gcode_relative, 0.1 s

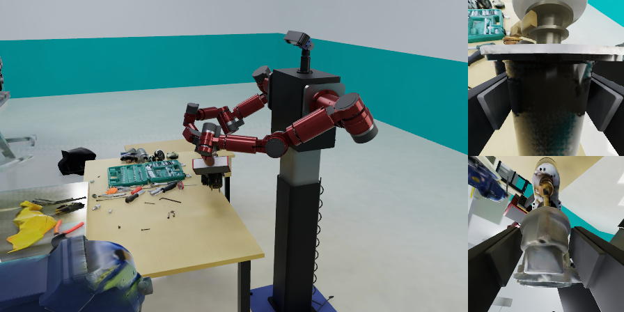R 421 -137 218, -6 98 -18, -86 -15 -49, 48. L 429 19 157, -35 -68 -64, -92 37 11, 62. Camera 941 1681 872, -32 -88 -34, -94 34 0

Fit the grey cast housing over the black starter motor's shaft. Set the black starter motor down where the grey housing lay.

T1 G91 G1 X1.6 Y3.5 Z-3.4 A0.0 B0.3 C0.4 S4.4
T2 G91 G1 X0.0 Y0.0 Z0.0 A0.0 B0.0 C0.0 S21.1
